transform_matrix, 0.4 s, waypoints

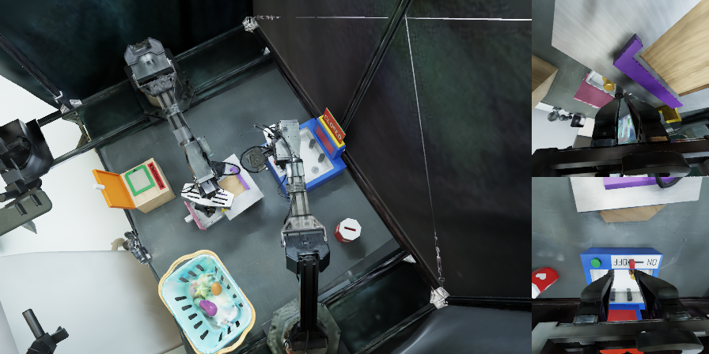R 205 7 131, -10 -2 -99, -2 100 -2, 35. L -68 -7 64, -15 -15 -98, 73 -68 -1, 6. Camera -33 -301 1193, 15 26 -95, 86 -50 0
right matrix: -0.995 -0.016 -0.103 0.205 -0.013 1.000 -0.023 0.007 0.103 -0.022 -0.994 0.131; gripper: 0.035
left matrix: 0.665 0.732 -0.148 -0.068 0.717 -0.681 -0.146 -0.007 -0.208 -0.009 -0.978 0.064; gripper: 0.006

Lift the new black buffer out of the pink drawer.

right matrix: -0.995 0.002 -0.103 0.234 0.002 1.000 0.000 0.025 0.103 0.000 -0.995 0.124; gripper: 0.033
left matrix: 0.665 0.731 -0.149 -0.067 0.715 -0.682 -0.153 -0.009 -0.214 -0.005 -0.977 0.066; gripper: 0.000
